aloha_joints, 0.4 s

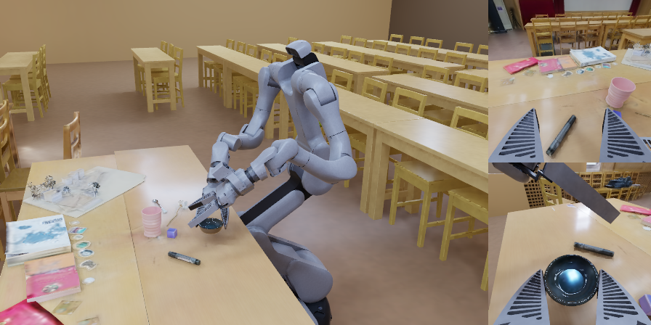R joints -56 -4 -49 -101 1 -50 22, 309 294 73, 33 76 -56, 92 -40 0, 98. L joints 87 25 -30 -132 -15 65 -32, 396 377 164, 81 -17 -57, -21 -98 0, 119. Base. Camera 660 1775 872, -29 -89 -34, -95 31 0
[1.518, 0.432, -0.516, -2.310, -0.263, 1.132, -0.553, 0.99, -0.970, -0.064, -0.848, -1.765, 0.014, -0.870, 0.391, 0.81, 0.000, 0.000, 0.000]

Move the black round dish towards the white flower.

[1.518, 0.432, -0.516, -2.310, -0.263, 1.132, -0.553, 0.99, -1.213, -0.252, -0.705, -2.132, 0.007, -0.971, 0.329, 0.48, 0.000, 0.000, 0.000]
